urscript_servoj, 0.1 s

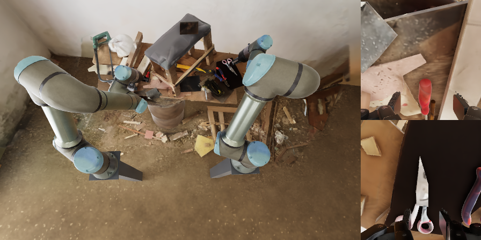R joints 68 -66 110 -146 -70 -50, 641 -415 73, 30 25 -92, -53 85 6, 40. L joints 53 -68 128 -180 -82 -14, 556 193 49, 47 -18 -87, 36 93 0, 70. Camera -152 -13 1092, 36 -2 -93, -4 -100 1
servoj([1.1927, -1.1578, 1.9187, -2.5396, -1.2266, -0.8781]) # right
rq_move(138) # right
servoj([0.9232, -1.1828, 2.2357, -3.1386, -1.4385, -0.2358]) # left
rq_move(52) # left

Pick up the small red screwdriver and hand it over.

rq_move(140) # right
servoj([0.9265, -1.1468, 2.2225, -3.1619, -1.4401, -0.2327]) # left
rq_move(164) # left
